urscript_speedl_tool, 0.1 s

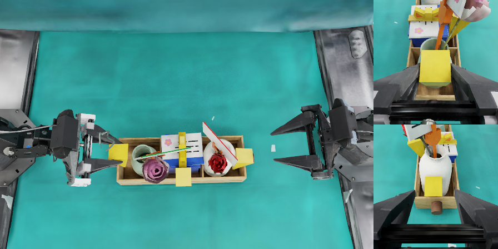R 210 657 182, -89 45 0, -1 -1 100, 53. L -145 687 174, 88 47 2, 3 0 -100, 36. Camera 827, 1 94 33, 100 -2 0

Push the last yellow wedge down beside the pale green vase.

speedl(in_tool([0.000, 0.000, 0.000, 0.00, 0.00, 0.00]), a=5) # right
rq_move(59) # right
speedl(in_tool([-0.054, 0.004, 0.032, 0.00, 0.00, 0.00]), a=5) # left
rq_move(168) # left
